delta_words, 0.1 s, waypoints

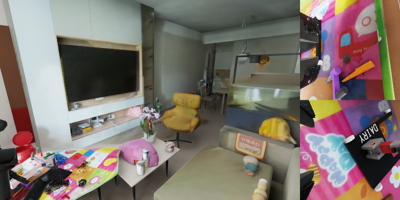R -755 995 932, -34 82 46, 81 1 58, 82. L -1025 933 950, 44 82 36, -82 20 54, 29. Camera 1021, 0 24 97, 100 0 0

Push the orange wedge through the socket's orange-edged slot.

R right 0 tipaway 0 L left 13 down 10 near 18 tipnear 4 ccw 8 tipleft 4 close 1
